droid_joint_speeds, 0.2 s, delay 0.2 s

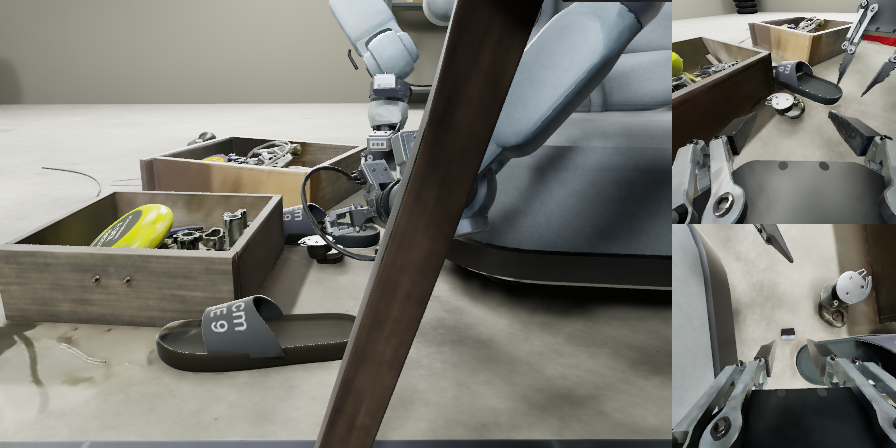R joints -5 73 -106 106 72 -27 33, 132 48 78, 3 34 -94, 100 -9 0, 45. L joints 101 -59 -25 -79 -7 -35 39, 183 177 90, 52 -74 -43, -82 -57 0, 95. Camera 95 1050 373, 12 -95 -30, -99 -12 0

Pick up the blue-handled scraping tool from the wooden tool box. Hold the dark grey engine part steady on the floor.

[0.02, 0.02, -0.03, -0.02, 0.03, 0.03, 0.00, 0.55, 0.00, 0.00, 0.00, 0.00, 0.00, 0.00, 0.00, 0.05]
